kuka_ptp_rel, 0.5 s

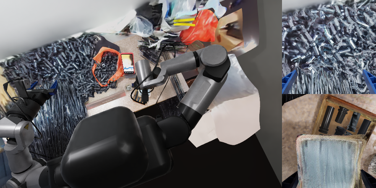R joints -86 -77 85 -136 98 -72 10, 257 -194 73, -1 0 -100, 32 95 0, 90. L joints -2 61 24 -132 -116 -70 -101, 436 310 232, 77 -24 -59, -29 -96 0, 102. Camera 102 -119 875, 15 -5 -99, -35 -94 -1

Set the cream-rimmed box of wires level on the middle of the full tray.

R: PTP_REL {A1 0.04, A2 5.40, A3 -0.50, A4 -5.76, A5 3.26, A6 -3.05, A7 30.44}
R: GRIP(69.8)
L: GRIP(102.2)
